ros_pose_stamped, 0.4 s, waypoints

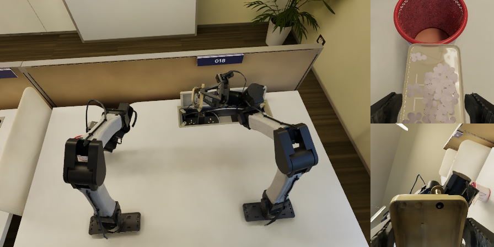R 384 -69 321, 15 98 13, 34 7 -94, 52. L 321 372 112, 7 68 -73, 99 -14 -3, 54. Camera -153 32 969, 53 -3 -84, -8 -100 -1
right_pose: {position: {x: 0.3837, y: -0.0688, z: 0.3215}, orientation: {x: -0.657, y: -0.060, z: -0.178, w: 0.730}}
right_gripper: {position: 0.0517}
left_pose: {position: {x: 0.3212, y: 0.3724, z: 0.1125}, orientation: {x: -0.705, y: -0.607, z: -0.268, w: 0.251}}
left_gripper: {position: 0.0542}

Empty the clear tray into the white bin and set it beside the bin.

right_pose: {position: {x: 0.3835, y: -0.0687, z: 0.3216}, orientation: {x: -0.657, y: -0.061, z: -0.179, w: 0.730}}
right_gripper: {position: 0.0105}
left_pose: {position: {x: 0.3269, y: 0.3917, z: 0.1291}, orientation: {x: -0.664, y: -0.629, z: -0.289, w: 0.284}}
left_gripper: {position: 0.0490}
